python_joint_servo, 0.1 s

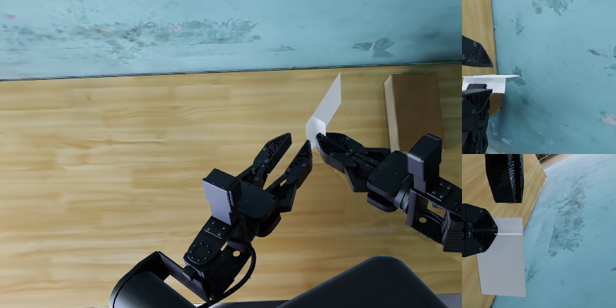R joints -31 -87 98 -139 -54 -27 -35, 321 -172 161, 80 44 -42, 38 -90 -21, 1. L joints 6 27 -38 -136 41 38 7, 324 -117 192, 52 -81 -28, -71 -59 38, 32. Camera 168 57 1073, 20 -8 -98, -37 -93 0
right.servo_j([-0.543, -1.523, 1.716, -2.425, -0.937, -0.467, -0.604])
right.gripper.move(0.001)
left.servo_j([0.097, 0.467, -0.655, -2.372, 0.707, 0.669, 0.114])
left.gripper.move(0.032)

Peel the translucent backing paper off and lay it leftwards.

right.gripper.move(0.000)
left.servo_j([0.068, 0.438, -0.668, -2.331, 0.698, 0.670, 0.106])
left.gripper.move(0.030)
